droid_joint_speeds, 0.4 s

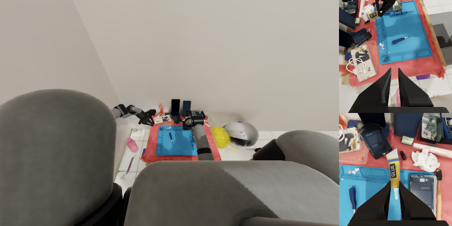R joints 16 -11 -12 -111 -17 72 -2, 523 -78 53, 49 8 -87, 7 -100 -4, 18. L joints -33 46 -43 -74 4 -15 -69, 501 185 114, -11 -60 -79, -98 18 -1, 16. Torso joints 256. Base. Camera 64 61 667, 71 0 -71, 0 -100 0

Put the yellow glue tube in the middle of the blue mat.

[0.15, 0.46, -0.26, -0.37, 0.07, 0.08, -0.24, 0.87, 0.00, 0.00, 0.00, 0.00, 0.00, 0.00, 0.00, 0.82, 0.000, 0.000, 0.000, 0.000]
